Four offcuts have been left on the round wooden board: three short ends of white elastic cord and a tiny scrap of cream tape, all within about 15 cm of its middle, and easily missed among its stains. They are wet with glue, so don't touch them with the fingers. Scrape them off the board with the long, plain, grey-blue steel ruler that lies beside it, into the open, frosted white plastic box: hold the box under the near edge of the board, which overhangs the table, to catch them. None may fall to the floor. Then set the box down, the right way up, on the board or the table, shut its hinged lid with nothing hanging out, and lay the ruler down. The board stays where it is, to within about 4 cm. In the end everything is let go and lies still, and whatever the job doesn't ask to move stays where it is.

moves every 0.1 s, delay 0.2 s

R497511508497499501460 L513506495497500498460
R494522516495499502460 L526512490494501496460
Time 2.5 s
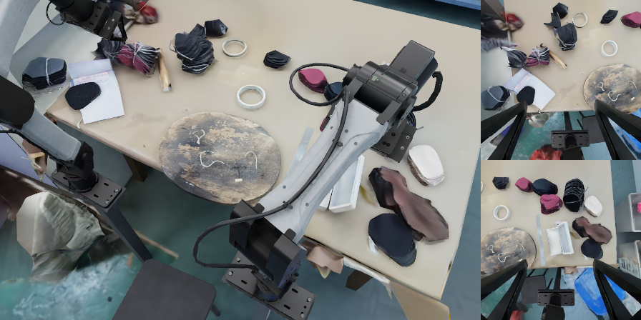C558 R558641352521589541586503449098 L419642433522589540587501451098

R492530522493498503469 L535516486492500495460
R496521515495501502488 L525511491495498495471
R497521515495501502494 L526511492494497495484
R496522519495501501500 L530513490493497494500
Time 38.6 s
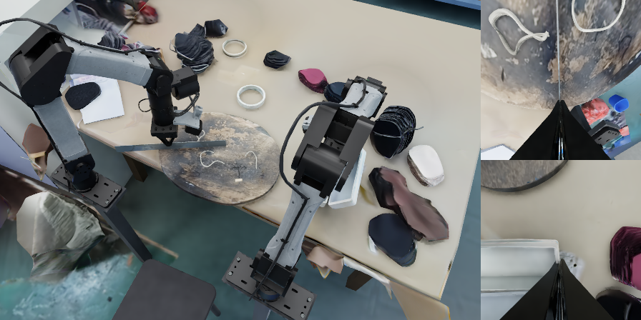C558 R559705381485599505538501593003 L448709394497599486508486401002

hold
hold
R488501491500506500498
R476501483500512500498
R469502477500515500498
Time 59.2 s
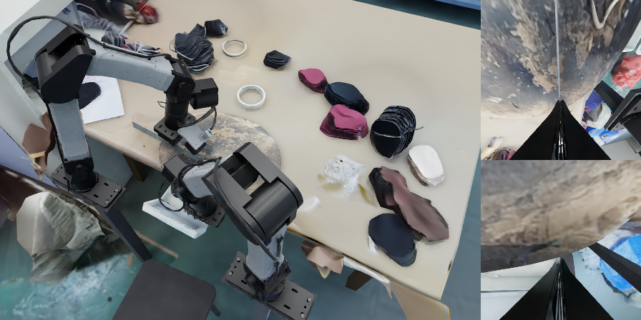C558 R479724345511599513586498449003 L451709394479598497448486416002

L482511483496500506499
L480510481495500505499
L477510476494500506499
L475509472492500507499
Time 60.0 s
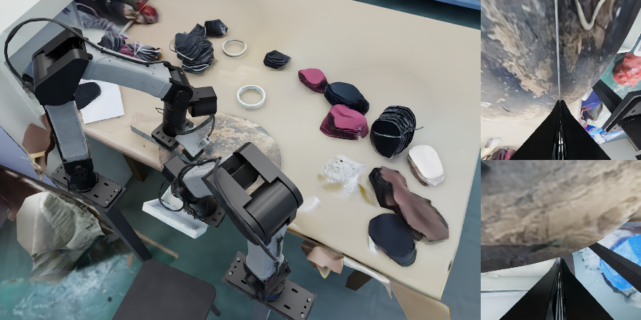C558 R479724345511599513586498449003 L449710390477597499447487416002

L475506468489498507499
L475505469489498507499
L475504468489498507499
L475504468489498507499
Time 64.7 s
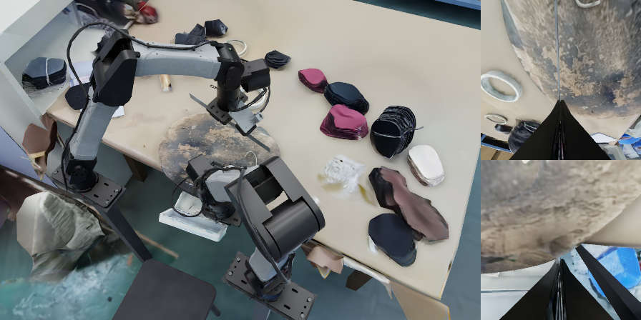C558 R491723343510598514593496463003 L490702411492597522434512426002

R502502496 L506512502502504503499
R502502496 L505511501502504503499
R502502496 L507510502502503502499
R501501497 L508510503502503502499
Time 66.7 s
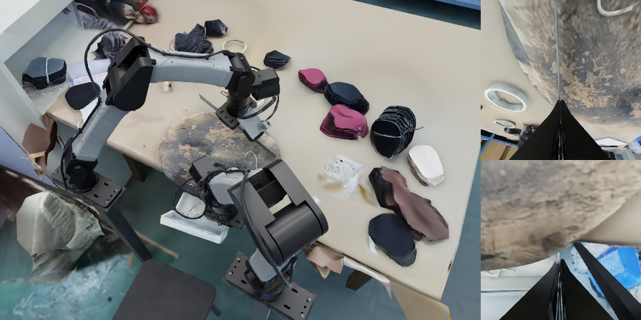C558 R492724342508599513593497463003 L495708413491596526431513429002

L498508499499500500499
L495511497498500501499
L490513494497500502499
L484514489495500504499
L481512485495500505499
L477510481494500505499
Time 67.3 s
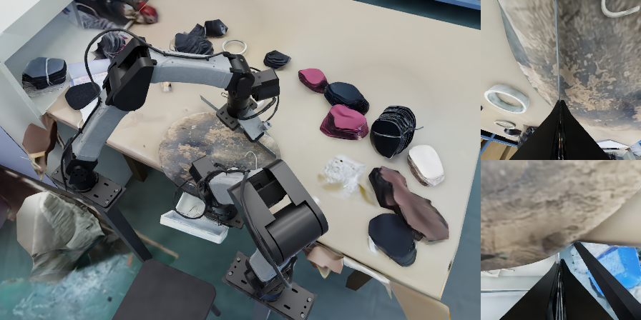C558 R492724342508599513593497463003 L495709413492596526431514429002

L473509477493500506499
L472508474492500507499
L472507472491499507499
L471507471491499508499
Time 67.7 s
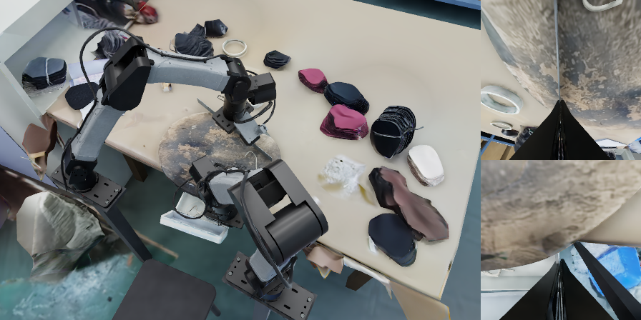C558 R492724342508599513593497463003 L492710411491596526430512430002

L471508470490498507499
L473508471490501507499
L473508472489505508499
L476508474489512509499
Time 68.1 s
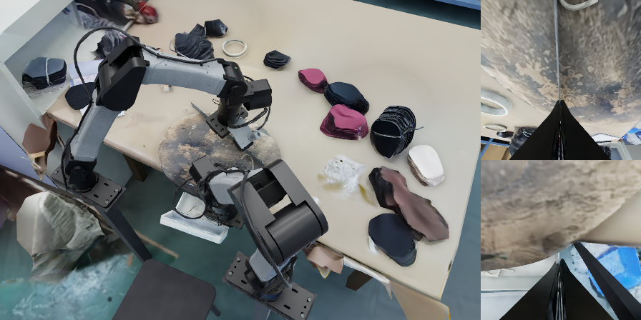C558 R492724342508599513593497463003 L487710406486596524428507431002

L478507477489519510499
L476508478489520510499
L475507478489519510499
L473508478489513510499
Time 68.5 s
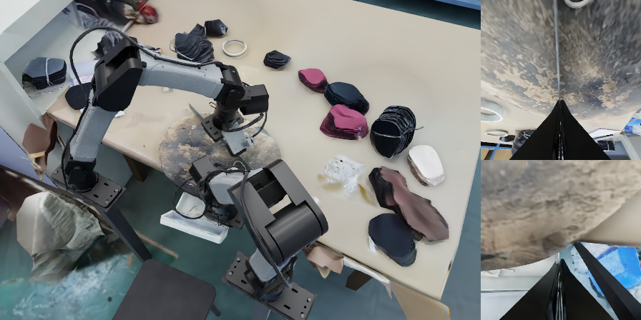C558 R492724342508599513593497463003 L483710402482596522421500439002

L474506478490508509499
L474505479490504508499
L478504481491501506499
L480504482492500505499
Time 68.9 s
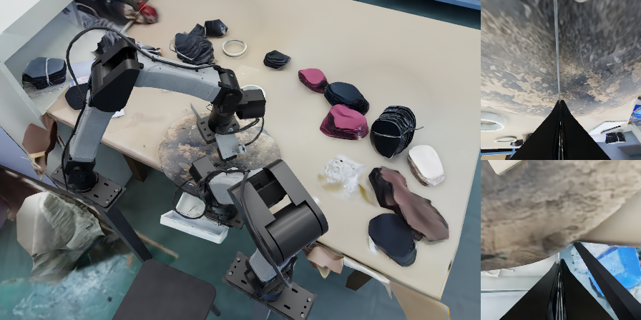C558 R492724342508599513593497463003 L479710400479595522414493450002

L480504482492499505499
L478504482492499506499
L478504482492499505499
L479504482493499505499
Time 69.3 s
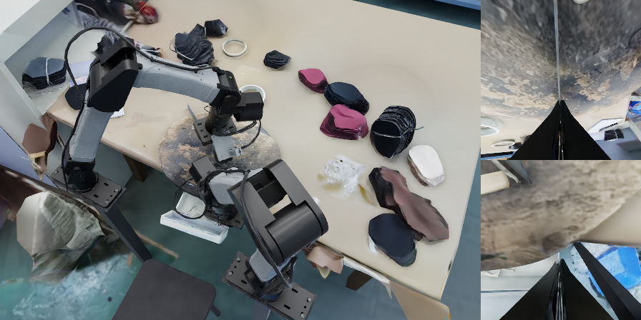C558 R492724342508599513593497463003 L476710398476595520413488452002

L481504484493499504499
L484504486494498504499
L485504487494498503499
L485504487494498503499
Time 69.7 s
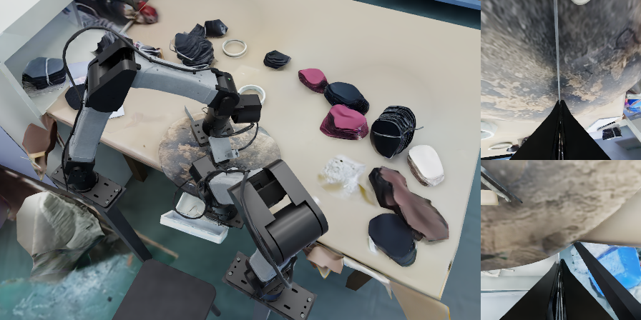C558 R492724342508599513593497463003 L474710396474595519413486452002

L500500500500500500499
hold
hold
hold
hold
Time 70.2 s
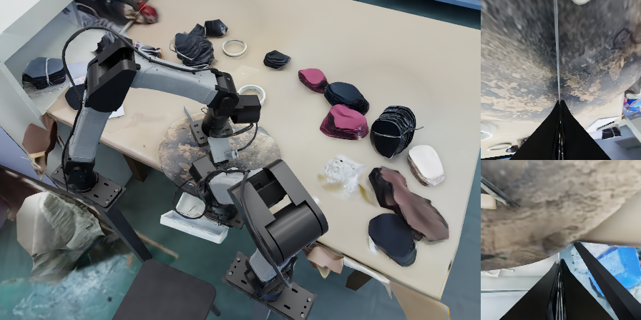C558 R492724342508599513593497463003 L474710396474595519413485452002

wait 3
L499500496498499500499
L496501493496498500499
L490503490496498502499
L484505487495498503499
L478505484495498505499
L474505481494498506499
L474504481494495506499
L473504480494493506499
L473504480495490505499
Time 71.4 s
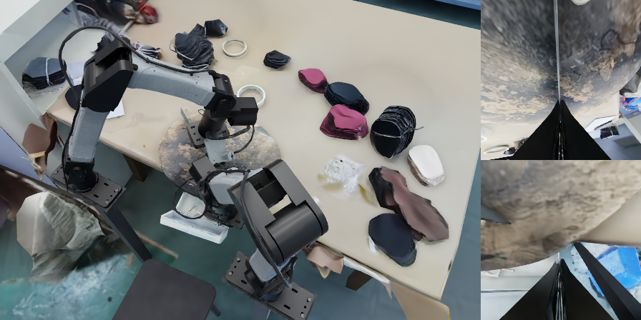C558 R492724342508599513593497463003 L471710394471594518414483453002

L473503480495488504499
L473503479495487504499
L473503479495486504499
L474501479495486504499
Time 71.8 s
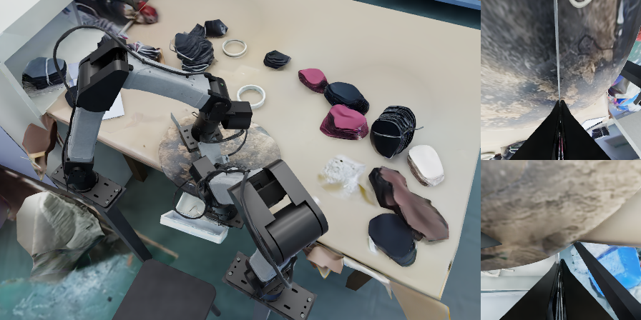C558 R492724342508599513593497463003 L466710391468594514417479449002

L475501479495486504499
L476502478496486503499
L476503478496486503499
L476504478496486503499
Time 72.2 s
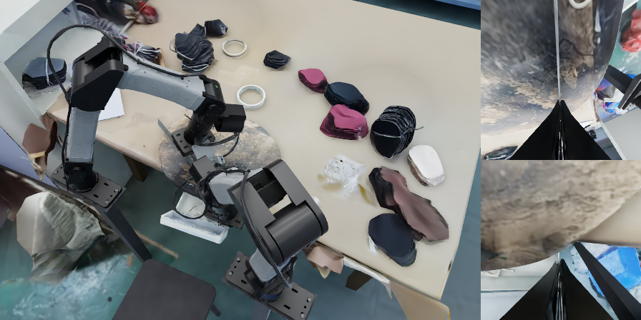C558 R492724342508599513593497463003 L460710386464593508424475440002

L478504478496486503499
L479504478496485503499
L479504477496485503499
L479504476496486503499
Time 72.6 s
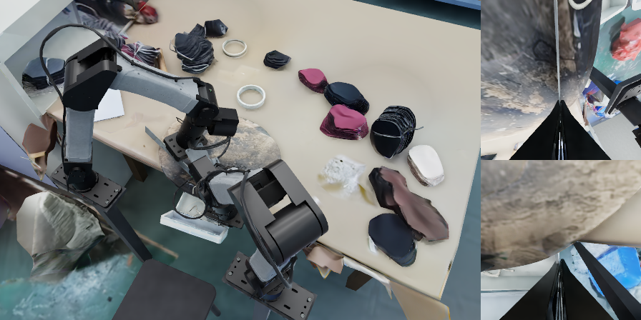C558 R492724342508599513593497463003 L454710382461592502432473432002

L479505475496487503499
L480505475495488503499
L481504474494489503499
L480503473494492504499
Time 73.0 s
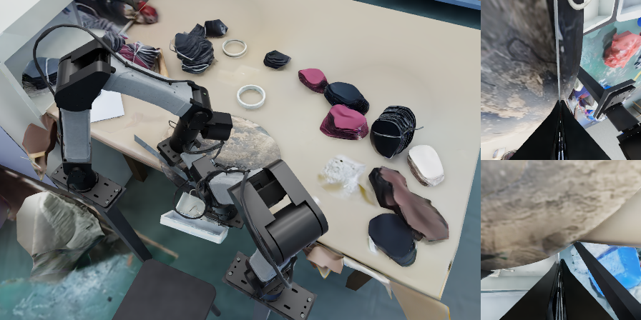C558 R492724342508599513593497463003 L450710378460592497440472425002

L481502472494494504499
L482493480492494500499
L481485487490492495499
L483471499489491488499
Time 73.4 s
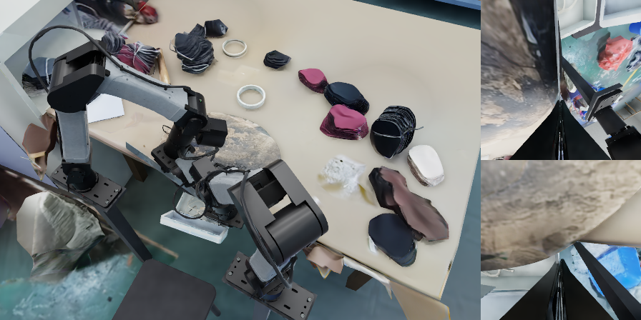C558 R492724342508599513593497463003 L447710373459591494443469424002

L484464506487490483499
L488475505490494487499
L492490498493498493499
L493501493494500498499
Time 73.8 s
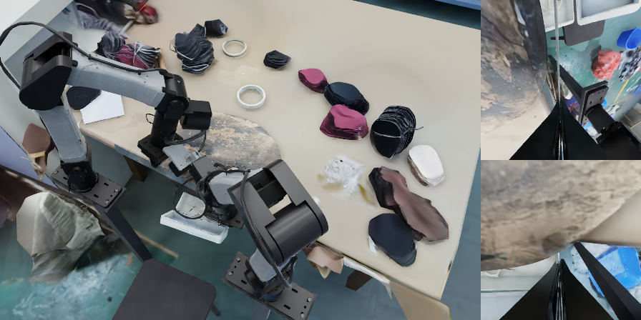C558 R492724342508599513593497463003 L442702373470594481448467421002

L493504494496499500499
L500500500500500500499
L500500500
hold
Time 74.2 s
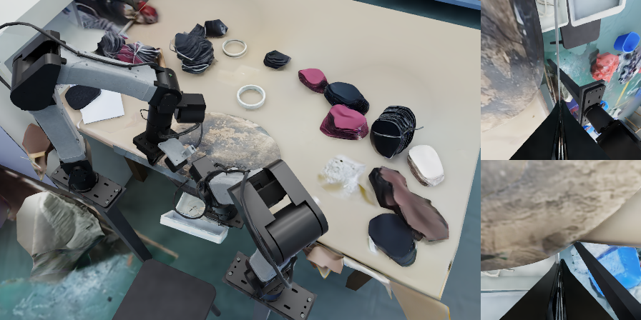C558 R492724342508599513593497463003 L441701372472593478447466423002

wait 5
R498500492 L509500513501497502499
R495500485 L517501525502495505499
R493500479 L524501535503493507499
R494500482 L516501528503495506499
R497492486 L516500529504494506499
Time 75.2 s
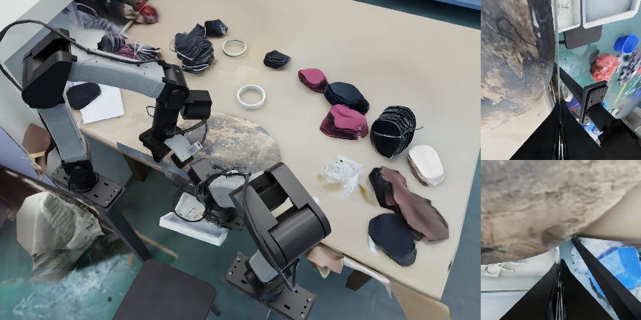C558 R491723340508599514593498464003 L445701377470593478450465421002

R497484488 L517499531504494507499
R495477490 L523502538505492507499
R492479497 L516502529504493506499
R490470506504501503498 L510505522502494506499
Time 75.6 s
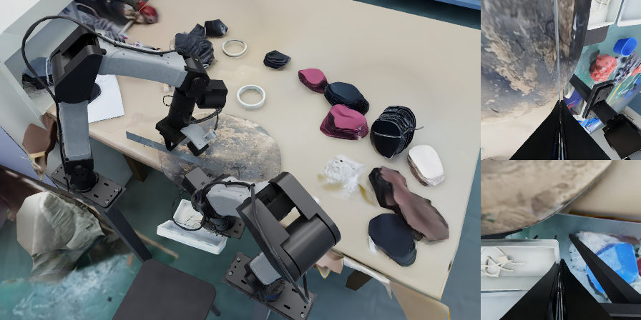C558 R491721334510599511593495464003 L452701386466592479457465417002

R492461509503500502498 L507507516499495507499
R492457511503500502498 L507510515498495507499
R496469526503500503498 L503514508496497506499
R502482537503499502498 L499516501494498505499
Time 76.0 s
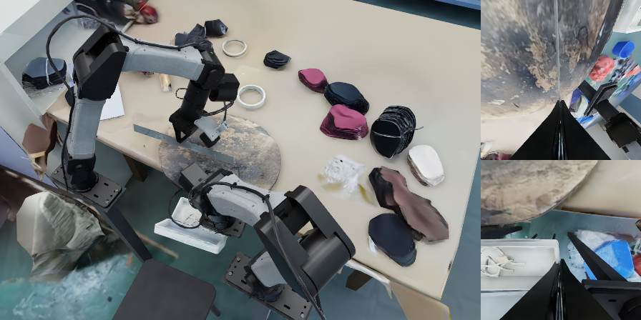C558 R491712333510599511593494463003 L457703393462590478463464414002

R508490540 L497517497492498504499
R508495541500495500498 L498511497493498502499
R508497543500494501498 L499506498495499501499
R508498544499494501498 L500502498496500499499
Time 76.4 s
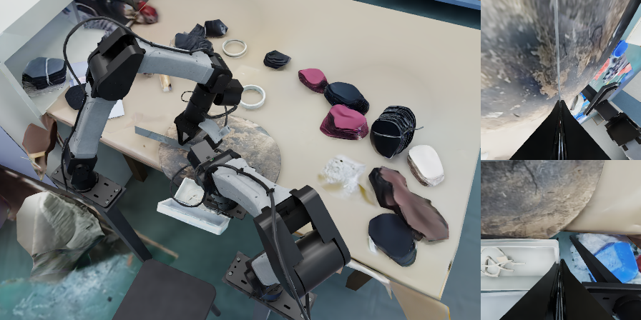C558 R494707343510599514591497459003 L457708394456586474467458415002

R503498532499494501498 L501502499497500500499
R501501530500494502498 L501502499497499500499
R502504532500495502498 L501502499497499500499
R500510526499496502498
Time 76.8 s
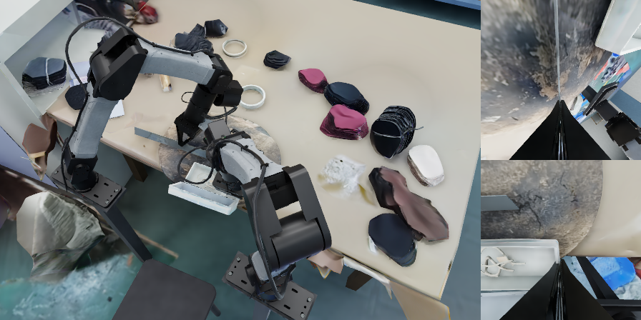C558 R499707355511599513591496460003 L457709393456586473468457416002

R497514516499496502498
R494510507499496502498
R495506503499497502498
R496505499498498502498
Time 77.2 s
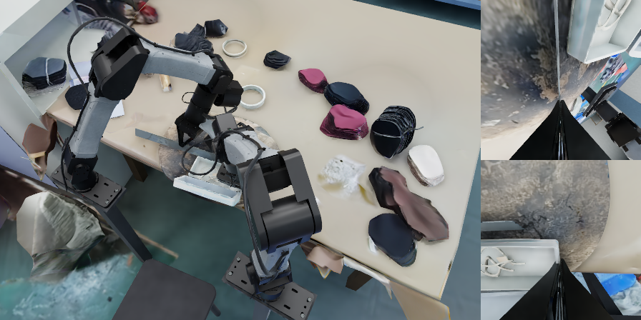C558 R500710362510598515592497462003 L457709393457585471468455416002

R496505499497498502498
R497505498497498502514
R497505498497499501514
R497503499498499501511
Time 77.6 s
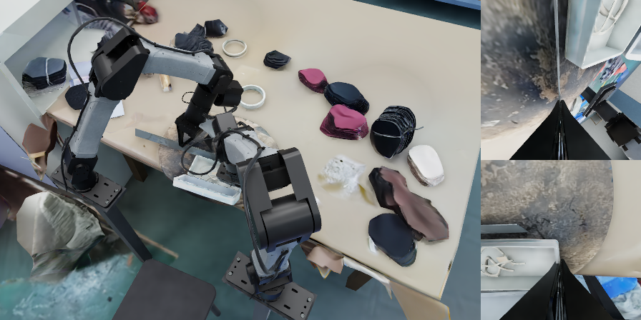C558 R500711362509598516593497463004 L457709393457585471468455417002

R498502499
hold
hold
R499486501
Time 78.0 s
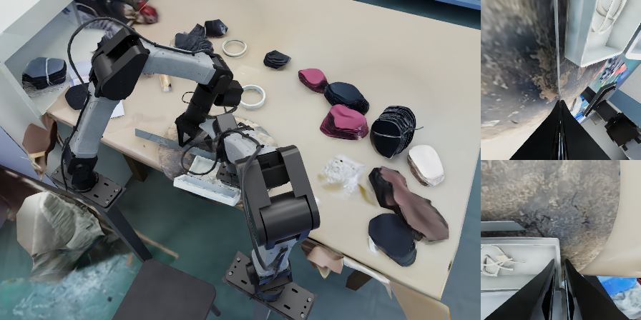C558 R499712362508599514593498463016 L457709393457585471468455417002

R499472501
R492459503
R485452505505500501500
R483453504506500502500
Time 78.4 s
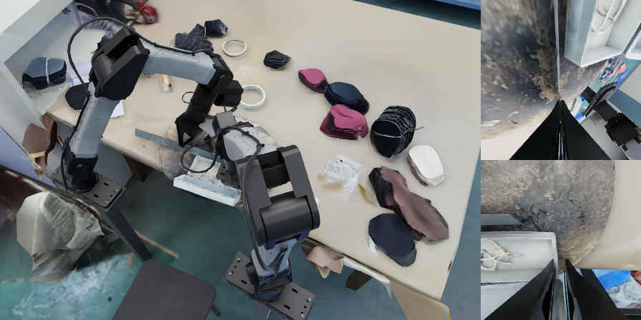C558 R500709360509599509593495464016 L457709393457585471468455417002

R478458497508501501500
R475462490509502500500
R477467489509503500500
R477474486511505499500
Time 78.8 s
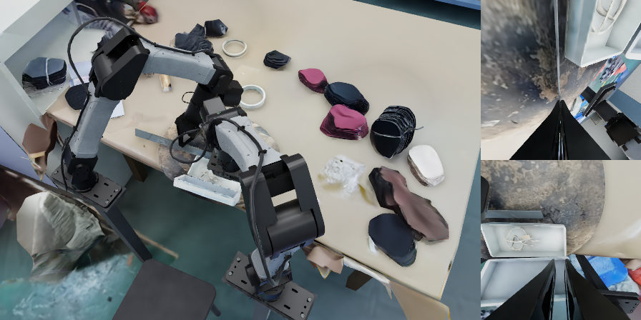C558 R494697359508599511594496467016 L457709393457585471468455417002

R476480482513505498500
R476483479513506497500
R488487485511507497500
R493490488509508497500
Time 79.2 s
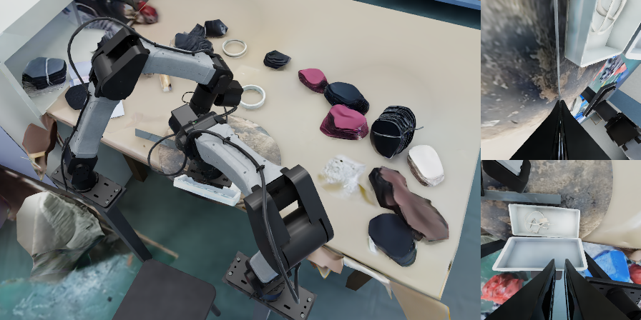C558 R483690352509598518595497470016 L457709393457585471468455417002

R494491489509507497500
R493491488509506498500
R495491491509505499500
R497491493508505499500
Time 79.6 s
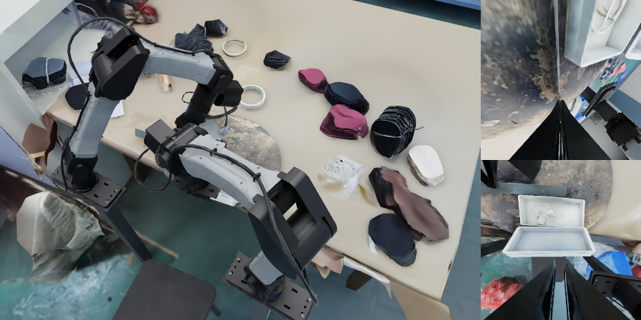C558 R479689348512597523595496468016 L457709393457585471468455417002

R499492495507505499500
R499492496506504499500
R498492496506504499500
R497492496506503499500
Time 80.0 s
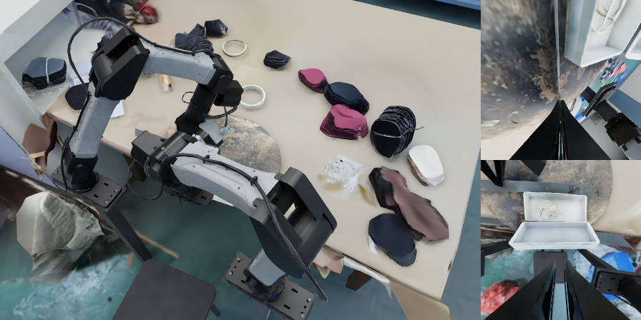C558 R475688345513595528594497466016 L457709393457585471468455417002

R496492497506503499500
R498492500506503500500
R499492503505503500500
R501492504505502500500
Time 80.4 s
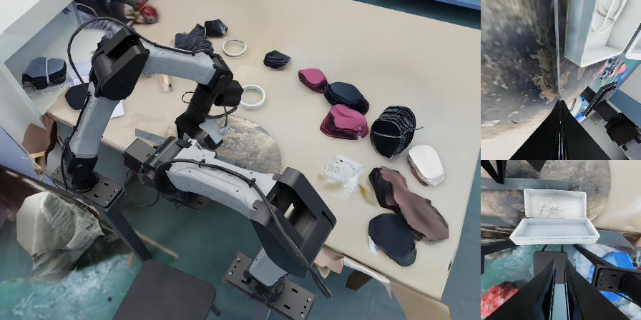C558 R474688342515594530594496465016 L457709393457585471468455417002

R500493503504502500500
R500493503504501500500
R500493503504501500500
R500494503503501500500
